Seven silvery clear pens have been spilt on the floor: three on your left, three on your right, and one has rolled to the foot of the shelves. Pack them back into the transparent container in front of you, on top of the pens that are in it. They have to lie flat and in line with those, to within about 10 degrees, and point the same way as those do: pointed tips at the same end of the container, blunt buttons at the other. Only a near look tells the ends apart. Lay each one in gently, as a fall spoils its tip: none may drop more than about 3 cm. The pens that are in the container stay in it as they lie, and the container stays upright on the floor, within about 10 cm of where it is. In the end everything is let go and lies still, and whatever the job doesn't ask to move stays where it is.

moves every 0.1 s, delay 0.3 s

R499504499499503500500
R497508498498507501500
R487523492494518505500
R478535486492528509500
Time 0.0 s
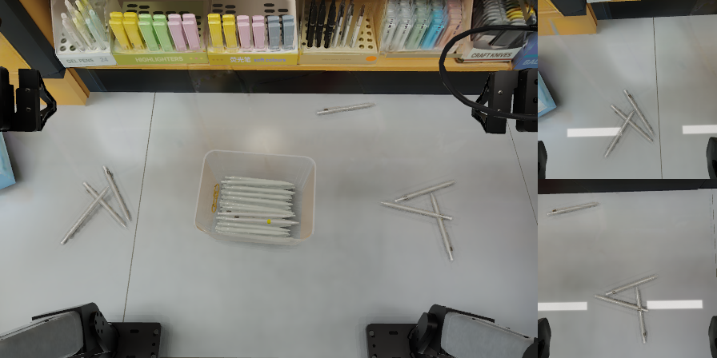C566 R579604322499588547600501499098 L419603322497586550600504500098

R476544484490540513478
R482547487490549515478
R492549494491557515460
R499550499491561515469
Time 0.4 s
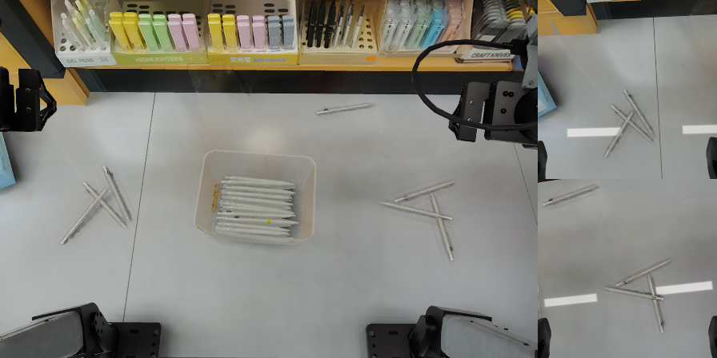C566 R574614319500592539599506486093 L419603322497586550600504500098

R503550502491564512461
R503552504491564510476
R502554503490565507488
R502554501490565505500
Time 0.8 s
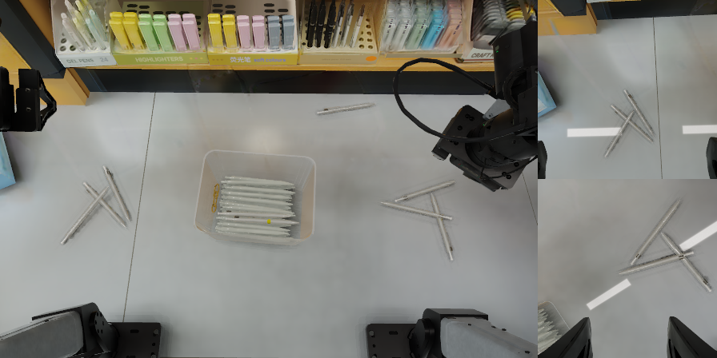C566 R570631316503597525578514438042 L419603322497586550600504500098

R503551500491564502500
R503550498491562499500
R503537496493549497500
R502524495494536496500
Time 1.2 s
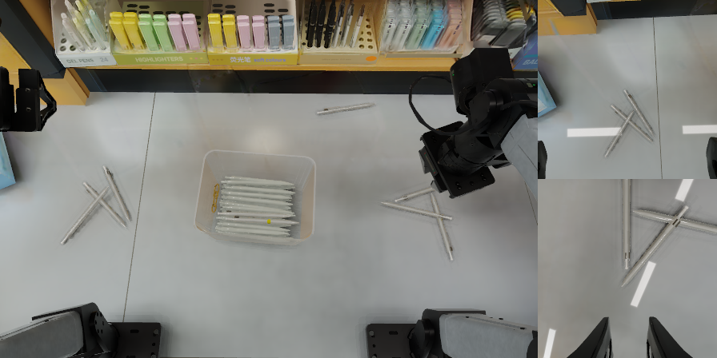C566 R570649316505599510527508404024 L419603322497586550600504500098

R503510495497522496500
R503504494497512497500
R503503492496506497500
R503503491495503497500
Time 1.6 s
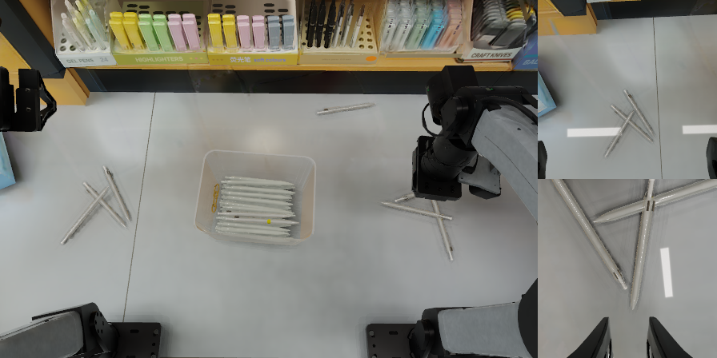C566 R570660317506600500481501402024 L419603322497586550600504500098

R503503491495502497500
R503503490495501497500
R503502491495501497500
R502501491496500498500
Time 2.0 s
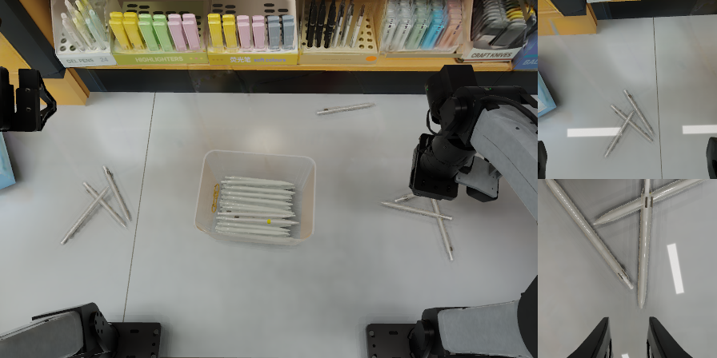C566 R570661317506600501474503403024 L419603322497586550600504500098

R502501493497500499500
R501500496
R500500498
hold
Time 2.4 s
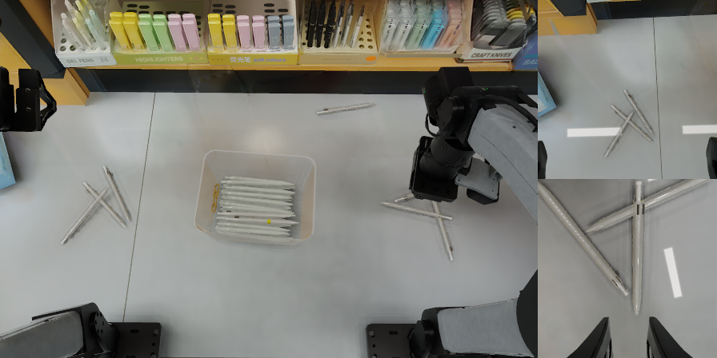C566 R570661316509600498473500404024 L419603322497586550600504500098

hold
hold
R504509503502500500500
R507518504504499500500
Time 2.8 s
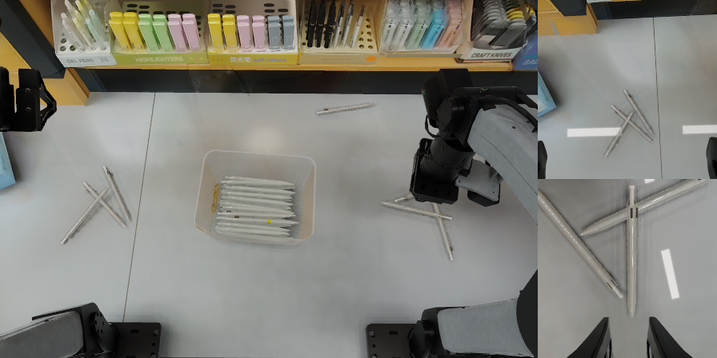C566 R570661315509600496473499404024 L419603322497586550600504500098

R510533503504499500500
R511542505505499500500
R508538507504499500500
R505531509504498500500
R502518513505498500500
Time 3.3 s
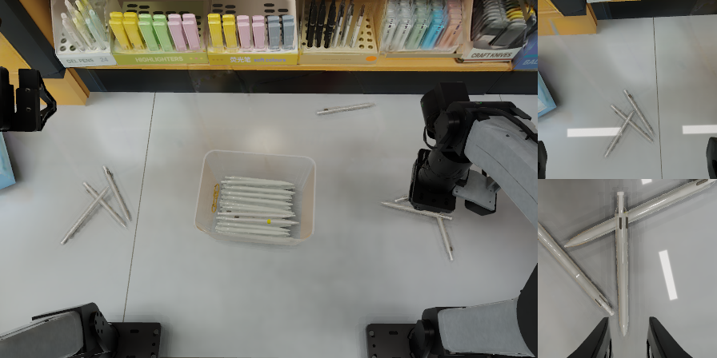C566 R572668312509599495473497404024 L419603322497586550600504500098

R502511512505499500500
R502509510504499500500
R502509507503499500500
R502508505
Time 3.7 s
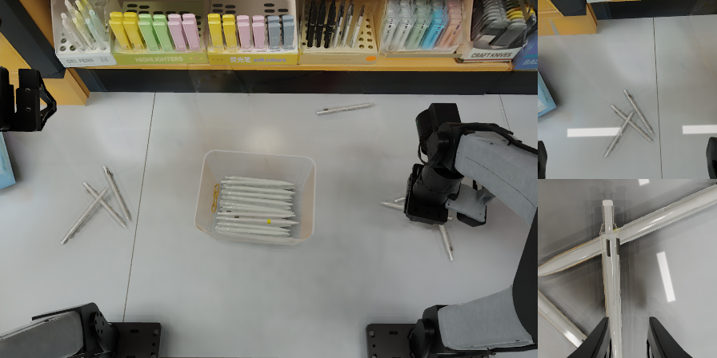C566 R573678311509599494473496404024 L419603322497586550600504500098

R502507504
R502504505
R502503505
R502502505
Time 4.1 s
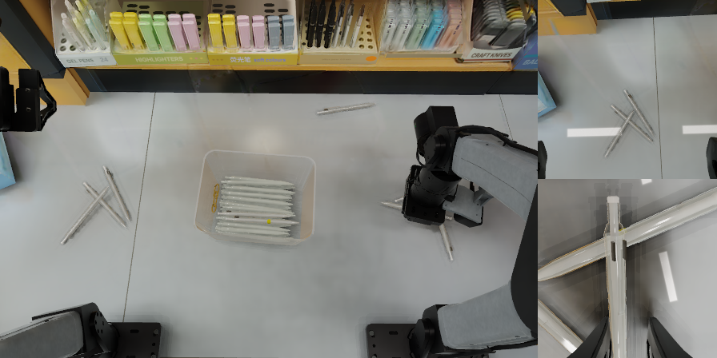C566 R573680312509599495474497404024 L419603322497586550600504500098

R502502505
R502502504
R502502504
R502501504
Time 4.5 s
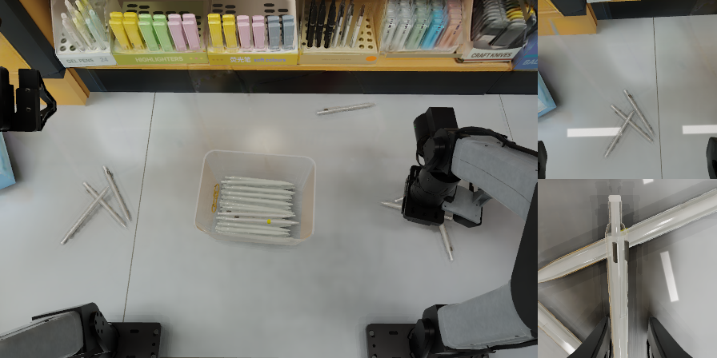C566 R573681312509600496474498404024 L419603322497586550600504500098

R502501504
R502501504
R502501504
R502501504
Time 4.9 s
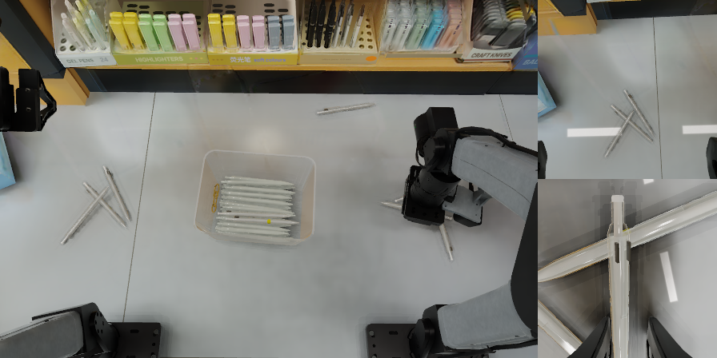C566 R573681312509600496475498403024 L419603322497586550600504500098

R502501504
R502501504
R502501504
R501501504501501500476
R502501504501501500476
R500501500500501500492
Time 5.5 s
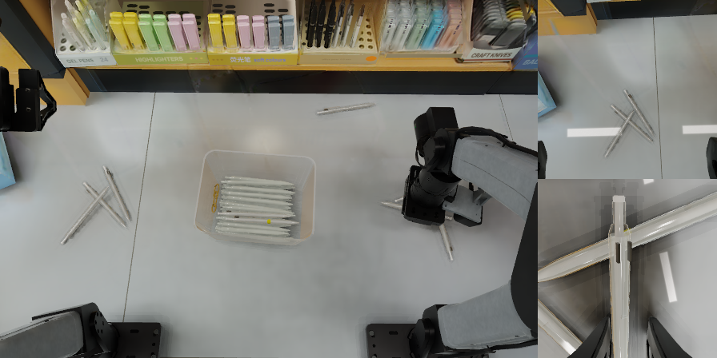C566 R573681312509600496475498403024 L419603322497586550600504500098

R500501499499500500493
R500501499499500500493
R500501499499500500493
R500496495498500500493 L498505497499501500478
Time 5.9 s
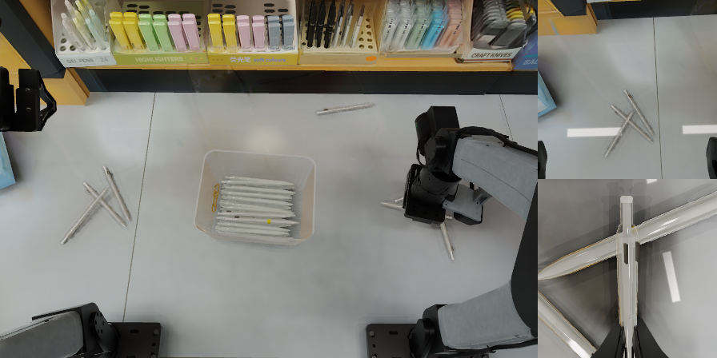C566 R573681313509600497475500403007 L419603322497586550600504500098

R500490491496500500493 L497510495497503500478
R497470489495499500493 L489528484492507501460
R494451489495497500493 L481543474489511502469
R480433499498484501493 L477556467485515504461
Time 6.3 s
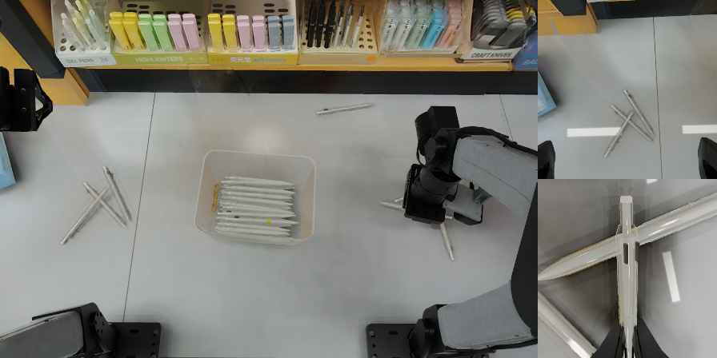C566 R573681313509600497475499403008 L419603322497587549600504500083

R467424502501471501493 L478558468485519505476
R453429502500452502493 L486557480486527506489
R448436499499440502493 L491558490487532506500
R447456499499432502493 L496560499488535506500
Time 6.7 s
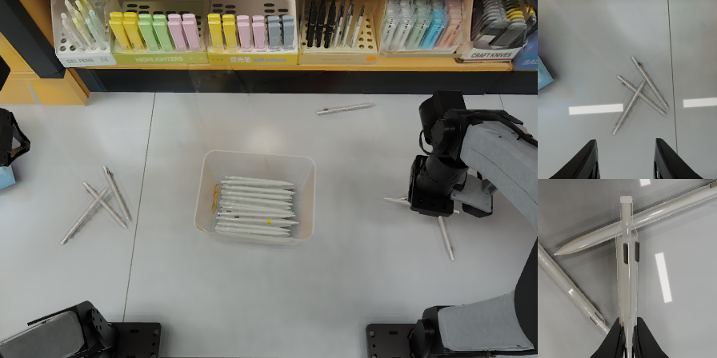C566 R571669313509599495481497402008 L412619313499594535600504494030

R446471500499428503493 L496564503487534505500
R445485500498426503493 L497563503491527504500
R443491503497426503493 L498561503494521503500
R441493504497426503493 L500547500497513502500
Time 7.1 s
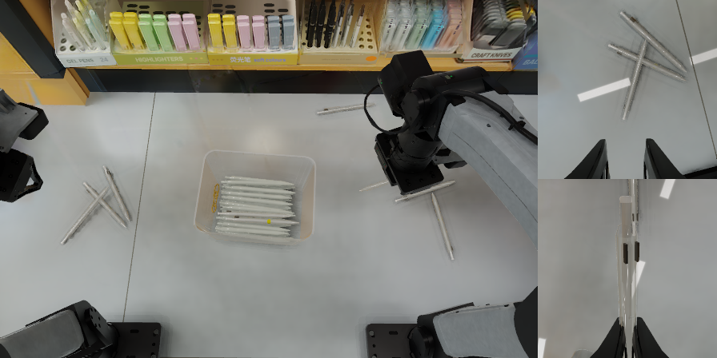C566 R554652317509600503539500408008 L410639309503598519594503466024

R440492504498427504493 L501533499499508501500
R440491504498428504493 L501517499500505500500
R441490503497429504493 L502508498499504500500
R441491503497430503493 L502503497498503499500
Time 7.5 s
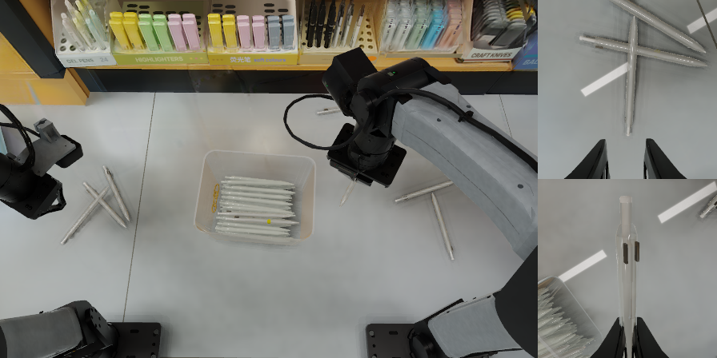C566 R537651319506600504591496458008 L410658308505599509586501450024

R442491501496431503493 L503503495497502499500
R442491500496432503493 L504503494497502499500
R443491500496433503493 L504503494497502499500
R452491499496435502493 L504503493497502499500
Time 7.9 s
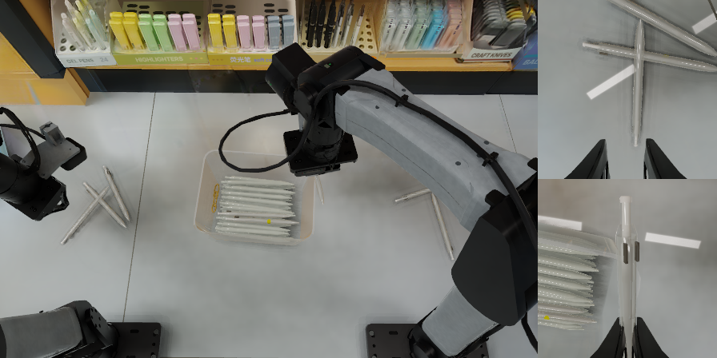C566 R519651322503600503596496526008 L409660309504599512585503448024

R461491497496437502493 L504503494497501499500
R477491494497443502493 L503502494497501499500
R487491493497447502493 L502501495
R492491492497460502493 L501501496
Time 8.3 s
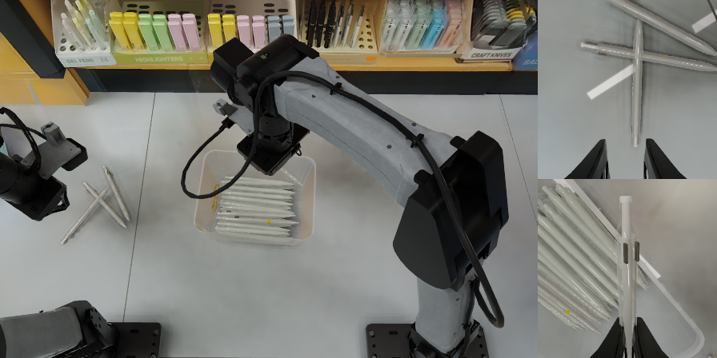C566 R502652325503600502561497579008 L409661309504599511585503447024

R492491493498470503493 L501501498
R491492494498482503493
R492492493498489503493
R492492493499493503493
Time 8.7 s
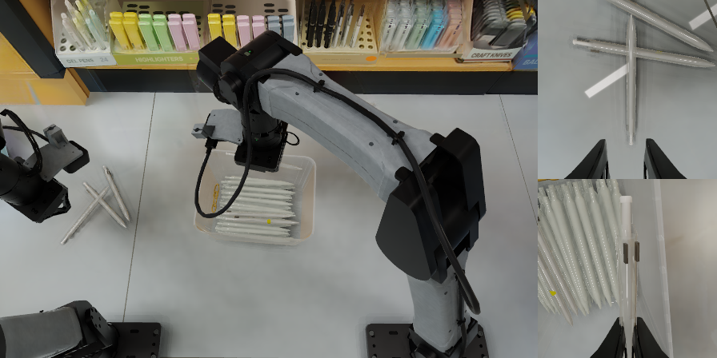C566 R499651325503600501520498598008 L410661308505599509584501446024

R492492493499495504493
R491492494499497504493
R492492494499497504493
R492492494499498504493
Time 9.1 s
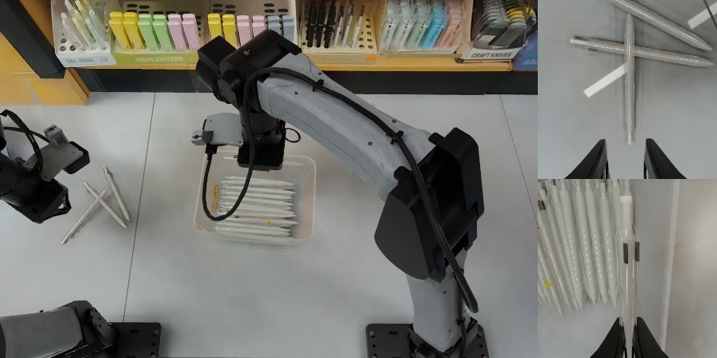C566 R499651325504600501510499599008 L410661308505600509584501446024

R494493495499499503493
R496494497
R498495499
R500497500
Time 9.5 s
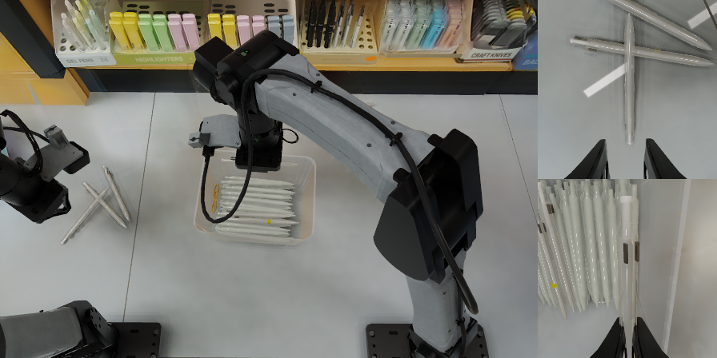C566 R498651324502600500507500600008 L410661308505600509584501446024

hold
hold
hold
hold
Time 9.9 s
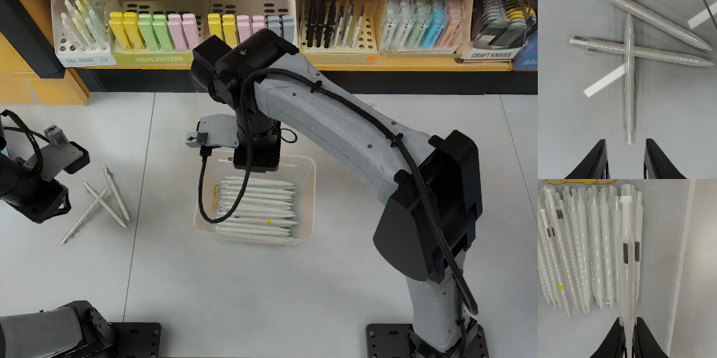C566 R497650323501600499507501600008 L410661308505600509584501446024

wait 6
R498508503502500502493 L500508506502500501500
R495517505503500503493 L501517512504500501500
R495535504502500502493 L503533513504500501500
R495548504 L503543512503499501500
R497546503 L502538509502499501500
R497538503501500501493 L499527508503498501500
R496526504501500501493 L496515509504498501500
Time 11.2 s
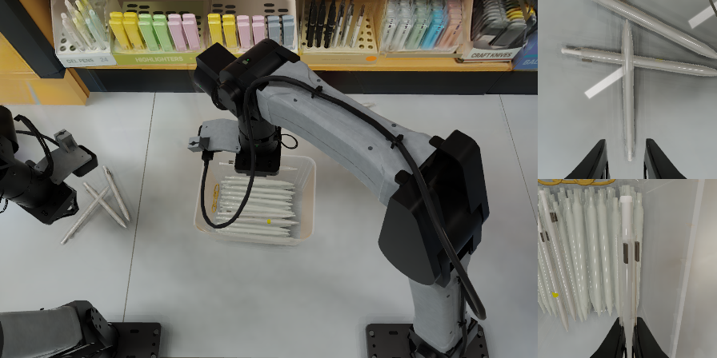C566 R497655323500600500507500600008 L411668309505600508583500445024

R497520502 L496510507504498501500
R499520501 L497509505503498501500
R500521500 L499509503
R500518500 L499508501
